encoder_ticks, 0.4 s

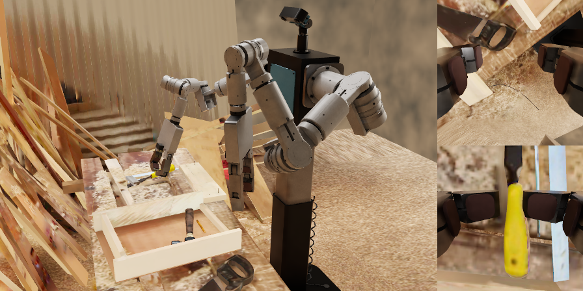R joints 150 -54 29 95 -129 85 43, 554 -350 20, 37 3 -93, 8 -100 1, 4. L joints -149 -73 112 -106 -70 149 -22, 437 441 266, -9 -2 -100, -66 -75 7, 102. Camera 948 1614 908, -32 -88 -34, -94 34 0
3749,1432,2374,3131,577,3020,2535,4,356,1220,3326,840,1251,3739,1795,102

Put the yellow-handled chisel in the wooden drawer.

3823,1356,2410,2984,655,3131,2449,0,356,1220,3326,840,1251,3739,1795,102
